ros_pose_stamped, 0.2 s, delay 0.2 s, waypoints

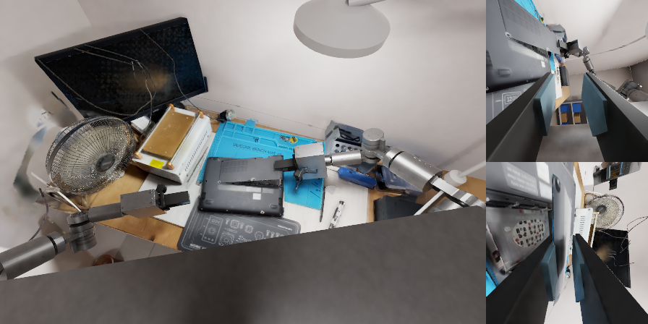R 434 -187 90, 21 91 -36, 8 35 93, 12. L 345 124 144, 7 -99 -7, -18 -9 98, 27. Base. Head -9 60. Camera 76 -10 781, 49 -7 -87, -15 -99 0
right_pose: {position: {x: 0.4343, y: -0.1868, z: 0.0899}, orientation: {x: 0.093, y: 0.820, z: 0.561, w: 0.063}}
right_gripper: {position: 0.0120}
left_pose: {position: {x: 0.3446, y: 0.1236, z: 0.1440}, orientation: {x: 0.732, y: -0.042, z: 0.090, w: 0.674}}
left_gripper: {position: 0.0272}
base: {forward: 0.0000, left: 0.0000, turn_left: 0.000}
head: {pan: -0.150, tilt: 1.049}

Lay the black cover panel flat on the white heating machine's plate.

right_pose: {position: {x: 0.4342, y: -0.1863, z: 0.0905}, orientation: {x: 0.095, y: 0.822, z: 0.558, w: 0.062}}
right_gripper: {position: 0.0002}
left_pose: {position: {x: 0.3423, y: 0.1254, z: 0.1477}, orientation: {x: 0.721, y: -0.024, z: 0.069, w: 0.689}}
left_gripper: {position: 0.0273}
base: {forward: -0.0001, left: 0.0000, turn_left: 0.000}
head: {pan: -0.149, tilt: 1.044}
